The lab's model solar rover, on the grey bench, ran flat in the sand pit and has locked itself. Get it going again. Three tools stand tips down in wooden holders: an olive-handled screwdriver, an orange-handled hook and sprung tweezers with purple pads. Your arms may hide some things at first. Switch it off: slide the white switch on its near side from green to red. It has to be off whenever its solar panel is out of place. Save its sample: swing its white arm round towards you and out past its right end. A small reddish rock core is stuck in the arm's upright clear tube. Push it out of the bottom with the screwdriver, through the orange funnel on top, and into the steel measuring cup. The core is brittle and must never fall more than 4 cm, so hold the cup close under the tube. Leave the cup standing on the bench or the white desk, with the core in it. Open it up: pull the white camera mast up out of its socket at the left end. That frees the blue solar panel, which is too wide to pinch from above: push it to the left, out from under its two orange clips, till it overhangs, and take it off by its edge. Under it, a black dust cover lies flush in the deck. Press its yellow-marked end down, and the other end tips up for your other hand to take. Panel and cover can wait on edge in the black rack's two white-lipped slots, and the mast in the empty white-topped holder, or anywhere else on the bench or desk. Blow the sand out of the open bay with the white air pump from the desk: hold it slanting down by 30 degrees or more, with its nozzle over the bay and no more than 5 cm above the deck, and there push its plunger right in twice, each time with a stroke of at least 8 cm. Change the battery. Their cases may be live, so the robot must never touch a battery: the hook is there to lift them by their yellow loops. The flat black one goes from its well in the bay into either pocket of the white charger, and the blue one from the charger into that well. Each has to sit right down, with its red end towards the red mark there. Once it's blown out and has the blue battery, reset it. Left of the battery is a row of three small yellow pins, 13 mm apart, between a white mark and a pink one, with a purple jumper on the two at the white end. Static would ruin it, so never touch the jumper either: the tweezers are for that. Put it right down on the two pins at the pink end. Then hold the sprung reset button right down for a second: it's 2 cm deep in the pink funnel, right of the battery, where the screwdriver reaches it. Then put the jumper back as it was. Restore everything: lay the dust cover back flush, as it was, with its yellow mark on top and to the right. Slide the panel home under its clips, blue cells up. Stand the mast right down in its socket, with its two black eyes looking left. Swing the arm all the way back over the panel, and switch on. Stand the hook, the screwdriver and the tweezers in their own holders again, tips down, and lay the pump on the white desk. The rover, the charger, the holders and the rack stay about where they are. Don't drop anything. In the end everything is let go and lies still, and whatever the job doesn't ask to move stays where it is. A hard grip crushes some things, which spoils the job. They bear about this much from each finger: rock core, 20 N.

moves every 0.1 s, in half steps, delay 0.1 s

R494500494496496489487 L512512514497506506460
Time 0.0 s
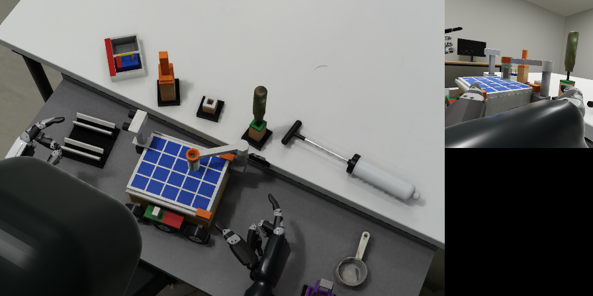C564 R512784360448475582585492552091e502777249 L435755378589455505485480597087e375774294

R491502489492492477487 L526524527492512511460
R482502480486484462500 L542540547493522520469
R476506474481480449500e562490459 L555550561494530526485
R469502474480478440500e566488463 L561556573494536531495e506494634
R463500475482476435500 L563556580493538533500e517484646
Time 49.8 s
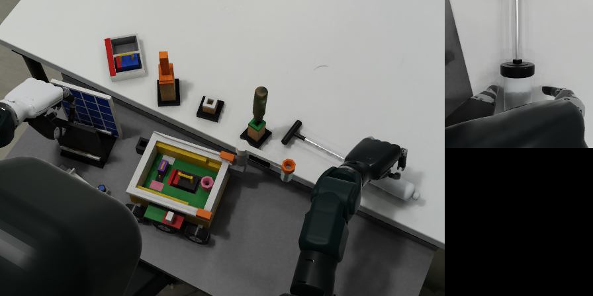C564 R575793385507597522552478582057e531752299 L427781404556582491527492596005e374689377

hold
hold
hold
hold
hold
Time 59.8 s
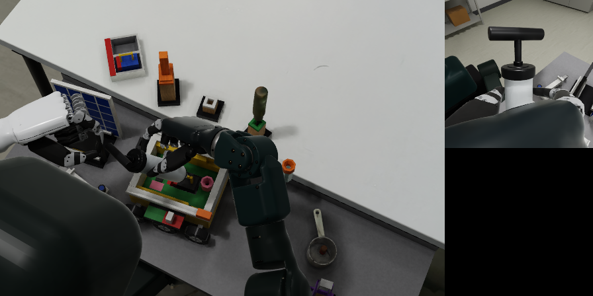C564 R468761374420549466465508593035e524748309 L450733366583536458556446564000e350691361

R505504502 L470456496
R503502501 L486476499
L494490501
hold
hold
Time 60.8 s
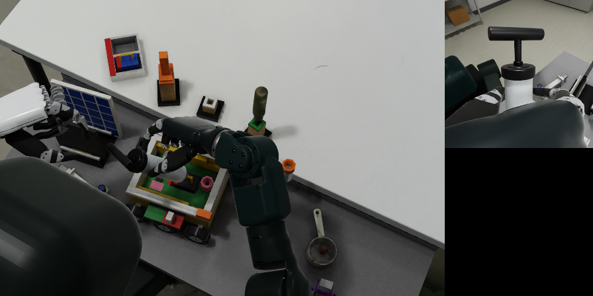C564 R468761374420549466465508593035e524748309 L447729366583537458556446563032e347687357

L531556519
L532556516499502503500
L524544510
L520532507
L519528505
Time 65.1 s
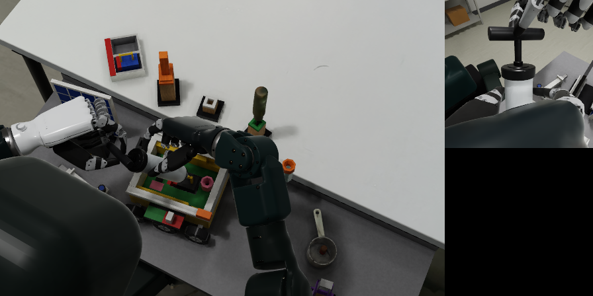C564 R468761374420549466465508593035e524748309 L459745370582538458557447562013e357698367

L470452491
L463442491
L457436489
L455434489
L463444491
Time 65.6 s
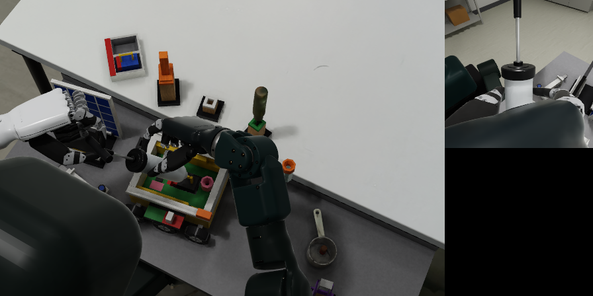C564 R468761374420549466465508593035e524748309 L450732367582538458557447562013e350690360

L469456494
L482474496
L493488499
L499496498
hold
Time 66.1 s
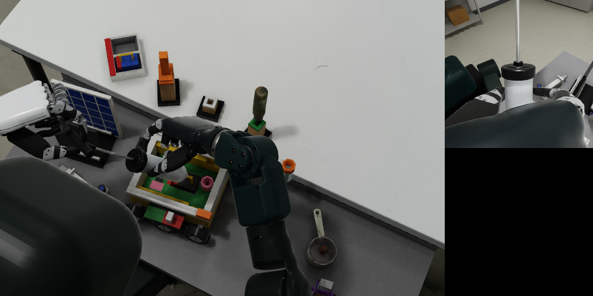C564 R468761374420549466465508593035e524748308 L447728367582539458557447562013e347687357

hold
L514518504
L525540509
L540558510
L546566509
L548570508
L548570508
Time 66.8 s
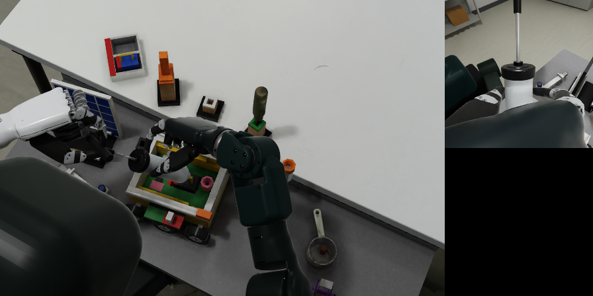C564 R469762374420549466466509594035e524748308 L455739369582538458557446562013e354694364

L541558507
L532548505
L517526502e514532508
L506512499e502518499
R497496499 L502506499
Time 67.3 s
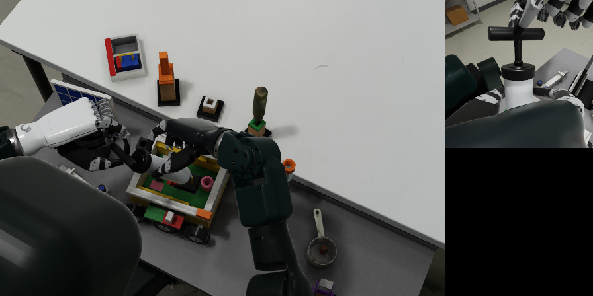C564 R470763374420550466467510594035e524748308 L461748370582538458557446562013e361703370

R497496499 L502506499
R496496500 L502506499
R495496498 L503506501
R496496497 L502504499
R497496499 L502504499
R497496499 L503502501501500502534
R497496499 L503500501501500502534
L503500501500500500521
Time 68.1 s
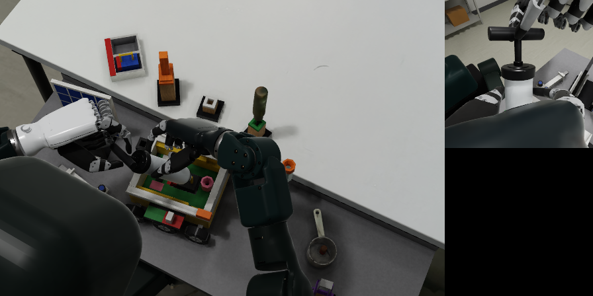C564 R469762373420549465465509593035e525747308 L461749371582539458557447563034e360703369

R504506503e514492501 L502498499500500500506
R504506503e519488501 L485490506
R508504502 L467482514
R535492501508504489490 L461482533500498500500
R560484496516508480490 L466488546498494501500
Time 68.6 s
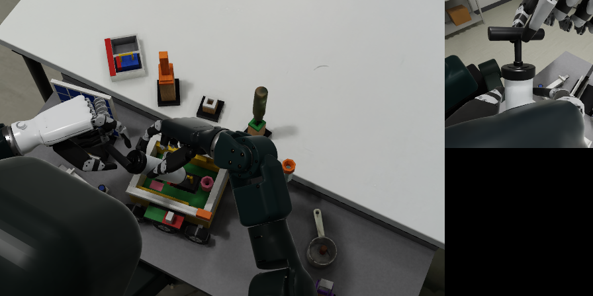C564 R471760373422553468466506594035e531745307 L456747374582538458557447563036e359702369

R595468493526512465490e591468470 L492504571497488502500
R617460492533516456490e609454462 L510516595494482501500
R638468505534522449490 L520526610487476498500
R644480516532528450490 L523532615482474496500e534548520
R640504525522530458490 L525534619475468491500e538558518
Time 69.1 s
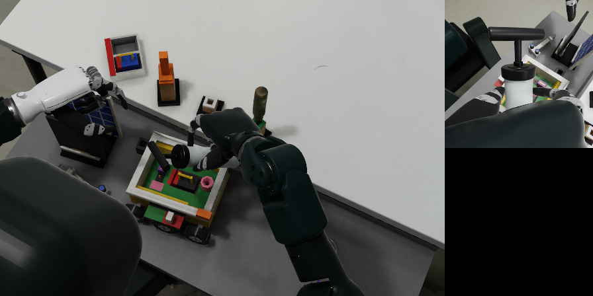C564 R497753375443582495480492598035e545739301 L458752398588536469545454577036e363704371

R637522529515532464490 L523536620470462487500
R635536532507536471490 L524542613462460485500
R632542532502538478490 L526540609455458481500
R628552529499540482490 L527532586457464480500e545562507
R626558528497542486490e492520490 L528528567462470480500e539558501
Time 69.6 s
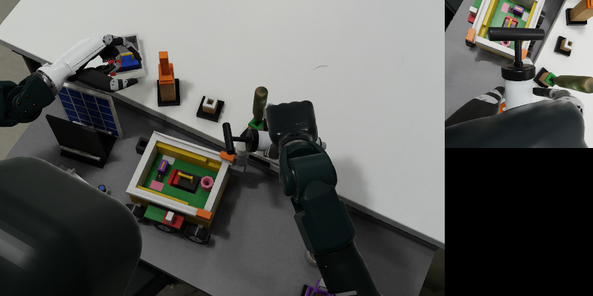C564 R532760385469593518511484598035e551737296 L464761429599515497505486599036e374717375

R623570519496544489490e482530492 L517522543470476483500
R610580512498542492490 L512518525480484488500
R605590503497540490490 L508506510490494494500
R608592497497540486490 L504500503
R602588489496536481490e465534503
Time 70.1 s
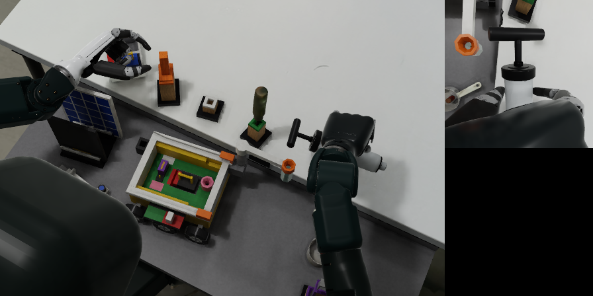C564 R559776388486596526542482589035e548742295 L466765433600508505495499600036e379723375

R591586483496532480490e458534507 L499496503
R557572484496522489490
R536552487496512489490 L500498500
R524524494500506491490
R511506499e492506502
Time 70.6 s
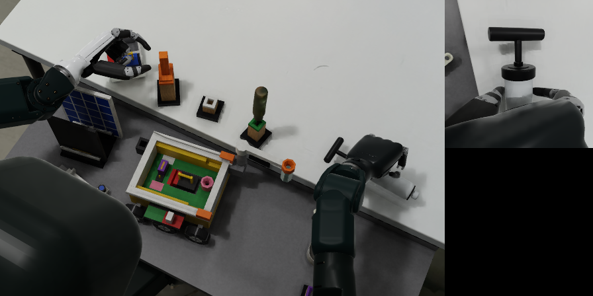C564 R574790384503597524555479581035e542747297 L466765433600508505495499600036e379723375

R504500500e494504501
hold
hold
R504500500
R504502500
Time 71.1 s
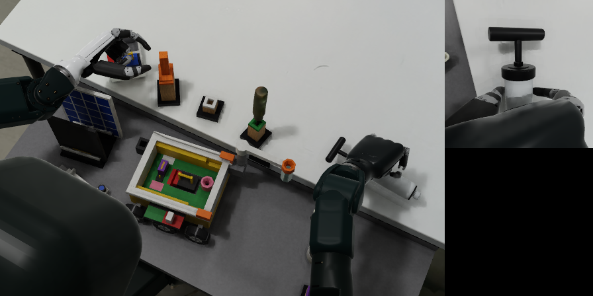C564 R574790385503597524555478581035e541747297 L466765433600508505495499600036e379723375

hold
hold
hold
hold
hold
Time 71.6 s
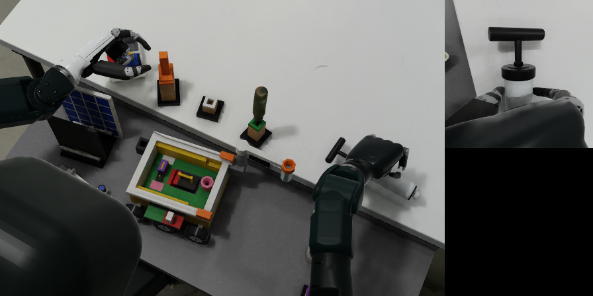C564 R574790385504597524555478581035e541747297 L466765433600508505495499600036e379723375

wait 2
R501508502 L513498502500500500505
R504516503 L523496503500500500505
R499514503 L522496502
R497514504499500503490 L520498503
R498512508e477506513 L518502504
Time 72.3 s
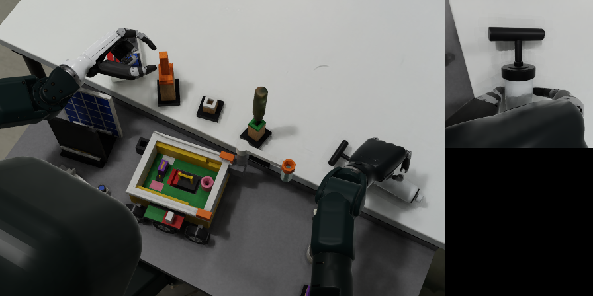C564 R576793384504597524555478581035e540748297 L469764433600508504496500600038e381724376

R498508508e476506514 L520500503
R492508507 L514500501
R494508501 L513500502
R496506497 L514500504
R496504497 L517500502
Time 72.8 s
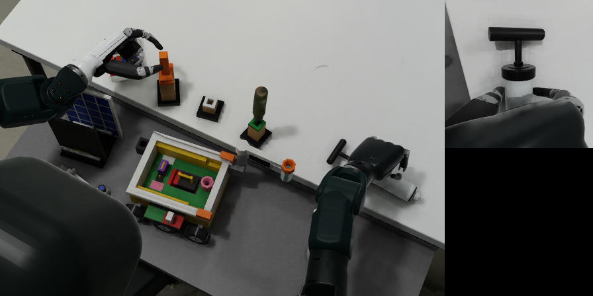C564 R575794386503597524555478581035e537748299 L473765433600508504496500600038e384725376

R499504498 L515500503
R499504498e486508503 L508500502
R499504498e486508503 L504498503
R492506498
R495504498
